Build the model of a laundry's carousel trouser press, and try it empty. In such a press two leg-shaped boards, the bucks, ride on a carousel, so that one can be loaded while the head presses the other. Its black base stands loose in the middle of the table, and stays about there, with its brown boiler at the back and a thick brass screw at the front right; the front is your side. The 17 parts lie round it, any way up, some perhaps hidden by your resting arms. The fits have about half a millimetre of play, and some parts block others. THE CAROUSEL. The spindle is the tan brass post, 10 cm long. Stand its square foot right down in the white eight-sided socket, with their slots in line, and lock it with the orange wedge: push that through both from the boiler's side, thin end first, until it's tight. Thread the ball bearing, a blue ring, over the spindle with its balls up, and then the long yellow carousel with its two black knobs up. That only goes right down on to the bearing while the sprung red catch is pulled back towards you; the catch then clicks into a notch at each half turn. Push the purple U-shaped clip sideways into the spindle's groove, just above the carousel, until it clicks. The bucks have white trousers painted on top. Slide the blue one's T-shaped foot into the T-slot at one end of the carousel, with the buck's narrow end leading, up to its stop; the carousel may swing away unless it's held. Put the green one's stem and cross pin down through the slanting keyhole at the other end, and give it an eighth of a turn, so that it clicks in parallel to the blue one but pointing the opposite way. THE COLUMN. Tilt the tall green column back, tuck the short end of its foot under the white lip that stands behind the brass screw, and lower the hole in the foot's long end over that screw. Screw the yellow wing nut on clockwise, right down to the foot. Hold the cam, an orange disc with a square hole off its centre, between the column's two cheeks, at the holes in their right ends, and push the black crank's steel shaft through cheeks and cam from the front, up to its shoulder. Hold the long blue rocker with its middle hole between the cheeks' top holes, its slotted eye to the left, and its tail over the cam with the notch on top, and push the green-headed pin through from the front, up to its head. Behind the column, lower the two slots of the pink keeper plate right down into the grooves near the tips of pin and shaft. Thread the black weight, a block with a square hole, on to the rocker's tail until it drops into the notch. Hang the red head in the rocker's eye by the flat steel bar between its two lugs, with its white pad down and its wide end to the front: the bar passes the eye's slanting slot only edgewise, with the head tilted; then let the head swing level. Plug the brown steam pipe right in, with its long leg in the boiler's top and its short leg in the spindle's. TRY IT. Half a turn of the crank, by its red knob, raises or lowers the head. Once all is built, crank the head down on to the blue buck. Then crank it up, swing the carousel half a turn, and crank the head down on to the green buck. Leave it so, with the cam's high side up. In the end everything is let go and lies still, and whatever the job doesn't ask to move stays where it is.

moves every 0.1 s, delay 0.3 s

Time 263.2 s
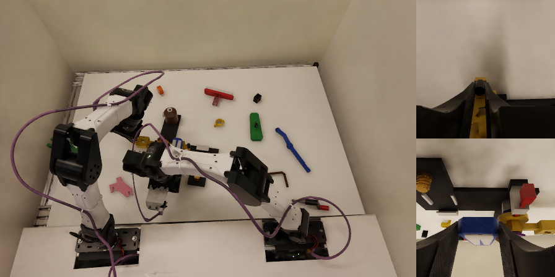C560 R463716343503597525401499514048 L423716375453587511520498598012

R502503502
R502502501
R501502501
hold
hold
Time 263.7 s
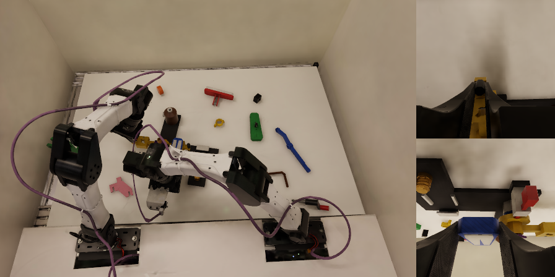C560 R463717344504596526401500514048 L423716374452587511520498598012

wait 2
R501501501
R502501503
R502501504
R502500504
R502500503
R502500502
R501500501
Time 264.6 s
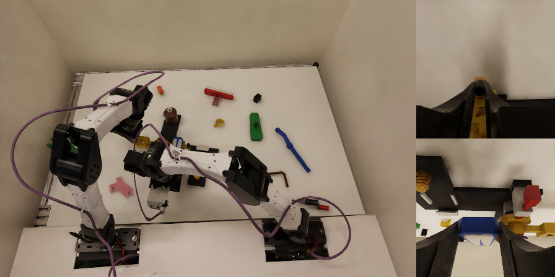C560 R464717345504596527401501513048 L423717374452587511520498598012

R501500501
hold
hold
hold
hold
